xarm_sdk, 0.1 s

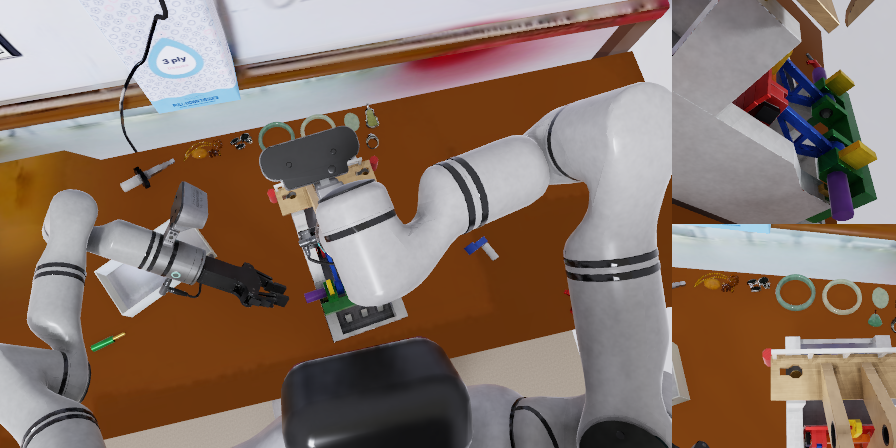R 287 -24 283, 26 3 -96, 11 -99 0, 18. L 240 76 131, -42 -76 -50, -70 -8 71, 24. Camera 118 7 975, 25 -6 -97, -22 -97 0
right.set_servo_cartesian([287.1, -24.3, 283.2, -180.0, -15.4, 6.1])
right.set_gripper_position(238)
left.set_servo_cartesian([240.5, 76.3, 130.8, 125.2, -30.3, -48.3])
left.set_gripper_position(323)

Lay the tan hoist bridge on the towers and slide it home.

right.set_servo_cartesian([286.2, -24.9, 279.0, -180.0, -15.3, 6.1])
right.set_gripper_position(0)
left.set_servo_cartesian([240.5, 76.3, 130.5, 125.2, -30.2, -48.3])
